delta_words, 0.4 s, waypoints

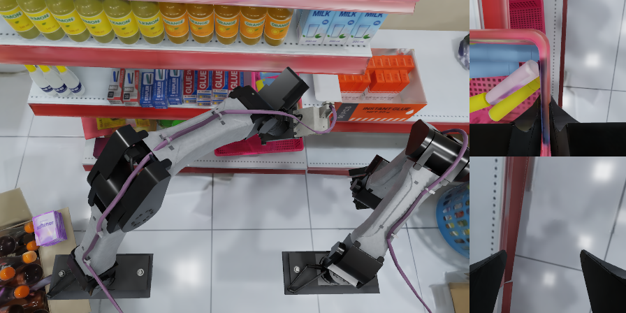R 470 962 254, 54 80 26, 15 21 -96, 80. L 138 683 321, 52 83 19, 2 21 -98, 5. Camera 1184, 4 94 35, 100 -4 0

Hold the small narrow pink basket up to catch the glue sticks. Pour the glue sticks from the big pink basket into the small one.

R open 1 L right 8 tipnear 1 cw 1 tipright 3 close 5
